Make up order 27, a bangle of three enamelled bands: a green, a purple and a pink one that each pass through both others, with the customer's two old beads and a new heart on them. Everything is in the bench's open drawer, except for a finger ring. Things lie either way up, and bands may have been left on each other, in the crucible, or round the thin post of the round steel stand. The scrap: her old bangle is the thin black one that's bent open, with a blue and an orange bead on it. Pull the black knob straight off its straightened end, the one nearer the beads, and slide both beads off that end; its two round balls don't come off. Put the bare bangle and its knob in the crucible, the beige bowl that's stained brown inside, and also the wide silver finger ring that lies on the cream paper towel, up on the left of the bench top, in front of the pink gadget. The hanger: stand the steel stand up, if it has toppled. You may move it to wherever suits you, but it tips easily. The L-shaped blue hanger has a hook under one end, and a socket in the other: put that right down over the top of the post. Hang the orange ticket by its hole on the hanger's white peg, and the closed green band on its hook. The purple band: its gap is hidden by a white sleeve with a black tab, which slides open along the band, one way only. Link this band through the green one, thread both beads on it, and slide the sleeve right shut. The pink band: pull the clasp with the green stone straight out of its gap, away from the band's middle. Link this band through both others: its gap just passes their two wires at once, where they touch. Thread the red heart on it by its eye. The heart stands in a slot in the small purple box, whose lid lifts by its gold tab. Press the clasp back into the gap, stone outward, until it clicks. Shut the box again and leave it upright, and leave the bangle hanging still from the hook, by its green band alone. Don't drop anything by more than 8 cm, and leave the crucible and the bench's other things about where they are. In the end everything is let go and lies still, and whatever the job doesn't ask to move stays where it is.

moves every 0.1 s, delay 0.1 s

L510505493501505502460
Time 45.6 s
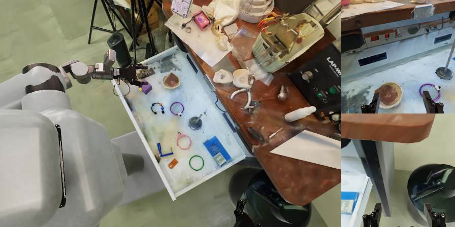C575 R578678210565559548559501419070e461669166 L473678346596526508508499400070e352631291

L520511485502510504460
L526512481502512505473
L527513480502513505491
L525511481502512504500
L525512481502512504500
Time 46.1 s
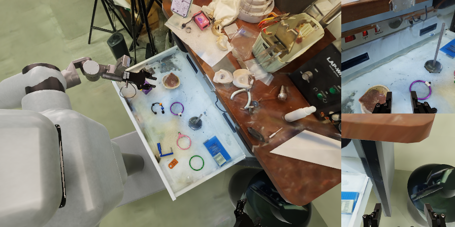C575 R578678210565559548559501419070e461669166 L483684339594534492491502400030e355637302

L527513480503513505500
L525511482502512505500
L526510482502512504500
L527513481503513505500
L525512482502512504500
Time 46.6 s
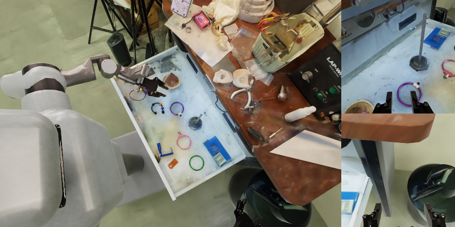C575 R578678210565559548559501419070e461669166 L495691329586544474470504405029e363645318

L525511482502512504500
L527513481503513505500
L526511482503512504500
L526511483503511504500
L527513481502512505500
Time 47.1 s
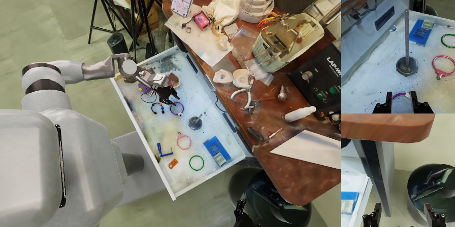C575 R578678210565559548559501419070e461669166 L507697321576551460451504413029e376651332

L525511483502512505500
L524510485503511504500
L523509486503510504500
L520508486502509503500
L517506489501507502500
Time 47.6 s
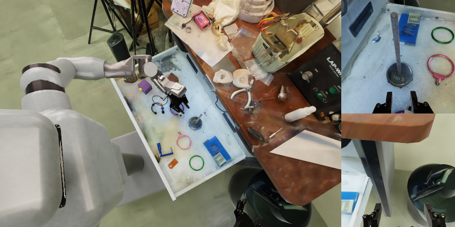C575 R578678210565559548559501419070e461669166 L519704312560560448433502425029e396657342

L511504493500504502500
L509503495501503502500
L508504495501504501500
L508503494500504501500
L506503496500503501500
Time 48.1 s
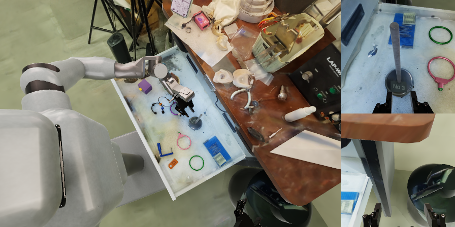C575 R578678210565559548559501419070e461669166 L524706309554562444427501431029e406659343

L506502496501502501500
L505503496501502501500
L505502496500503501500
L505503497
L504501498
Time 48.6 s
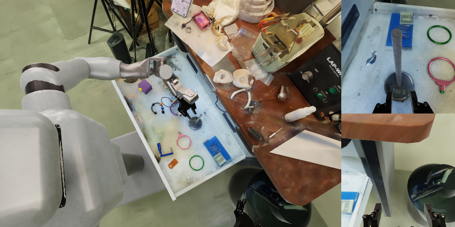C575 R578678210565559548559501419070e461669166 L527708307550564442425500434029e411660344

L501501498
hold
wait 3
L505503494
L509505490
L509506489
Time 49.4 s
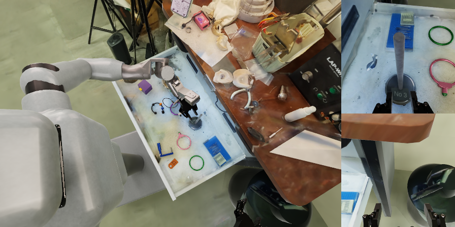C575 R578678210565559548559501419070e461669166 L529709305550564442424500435029e413660343

L508505492
L505503495
L505502495
L504501496
L504500495
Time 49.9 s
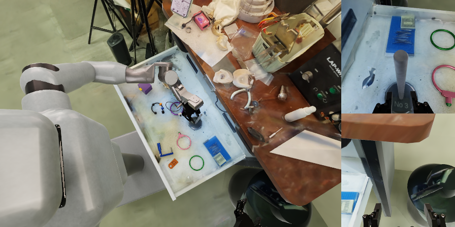C575 R578678210565559548559501419070e461669166 L532711302550564442424500435029e416662341

L504501496
L504501495
L504501496
L502500498
hold
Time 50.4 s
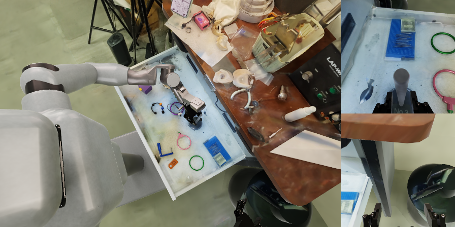C575 R578678210565559548559501419070e461669166 L534711299550564441424500435029e418663340

hold
hold
L500501500501500501470
L500500500501500501470
L500499500500501500483
L500499500500501500494
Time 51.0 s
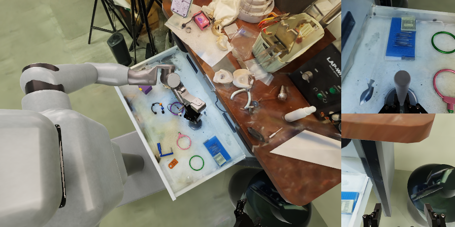C575 R578678210565559548559501419070e461669166 L534711299550565442424500435006e418663340

L500499500500500500494
L500499500500500500494
hold
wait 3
L497492499
L493484499
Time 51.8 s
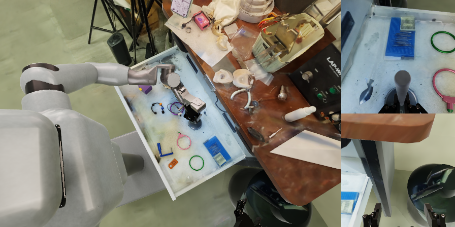C575 R578678210565559548559501419070e461669166 L533711299549565442424499435006e418662340

L485487499
L481494500
L485500500
L488499500
L488498500
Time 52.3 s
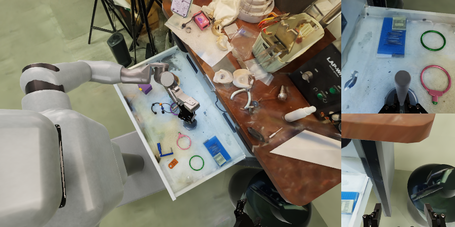C575 R578678210565559548559501419070e461669166 L526708299549565442424499435006e411661341

L488499500
L491499500
L495499500
L497501500
L498503500
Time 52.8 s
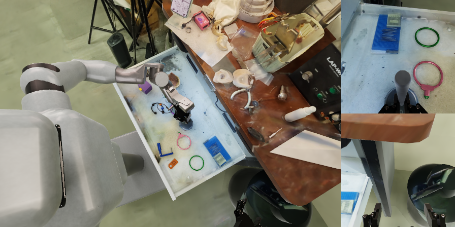C575 R578678210565559548559501419070e461669166 L521708298549565442424499435006e407660342

L498504501
L498505501
L499504502
L500502502
hold
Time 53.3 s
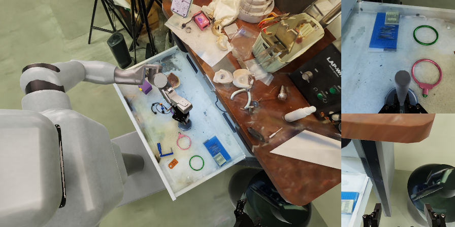C575 R578678210565559548559501419070e461669166 L520710298549565441424499435006e405660341

L501499501
L501499501
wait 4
L501501500
L501503500
L500505500
L500506499
L499506499
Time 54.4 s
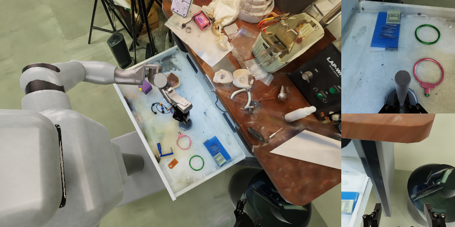C575 R578678210565559548559501419070e461669166 L520711299550565442424500435006e405661341

L499506499
L499506499
L498505500
L500500500500500500494
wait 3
L499501500500500500524
L499501500500500500524
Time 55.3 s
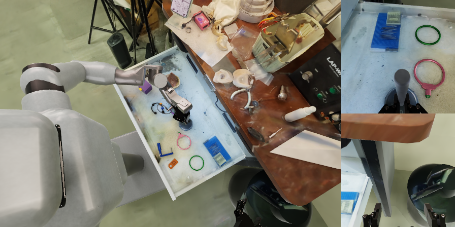C575 R578678210565559548559501419070e461669166 L521711298550564441424501435008e405661340

L499502500500500501518
L499502500
L499502500
hold
hold
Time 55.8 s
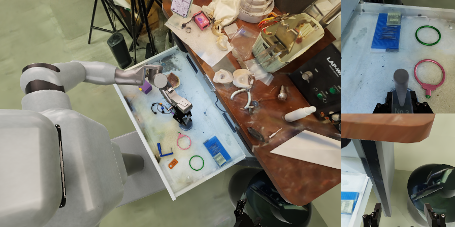C575 R578678210565559548559501419070e461669166 L521711298550564441424501435028e405660341

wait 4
L491497511
L482494522
L481490520504506498500
L483487509508513498500
L489485500509516497500
L495485495509517497500
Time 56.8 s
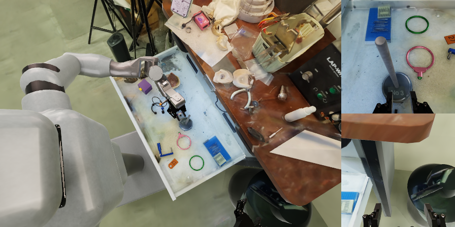C575 R578678210565559548559501419070e461669166 L513707304543567440417505445028e402655347

L496487492509517497500
L497486492509517496500
L495486492509517497500e518484518
L496485493509517497500e519482519
L495486494510517497500
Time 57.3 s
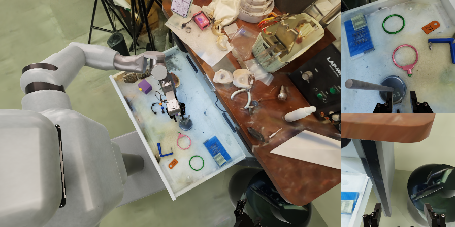C575 R578678210565559548559501419070e461669166 L510701300528575440405515474028e410650354

L496486493510517497500
L496486491509517497500
L497485491508517496500e522482513
L496487490508517496500e523479514
L495490493510517497500
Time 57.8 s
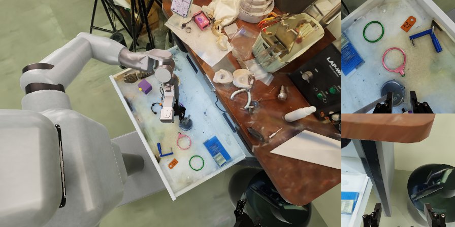C575 R578678210565559548559501419070e461669166 L507695296514584447402521507028e420644359

L495493489510517497500
L497496486509517497500
L496501483508518497500e529483505
L496504483509518497500
L496509482510517498500
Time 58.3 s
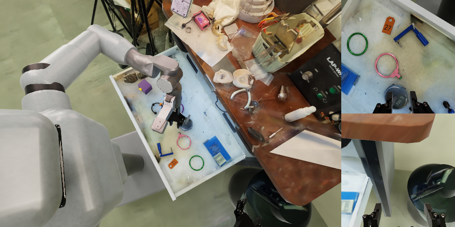C575 R578678210565559548559501419070e461669166 L504694291503591460410521539028e432638361

L496511478509517498500
L496514479509518497500
L496515479509518497500
L496515478509517498500e536489487
L496515478509517498500e537488484
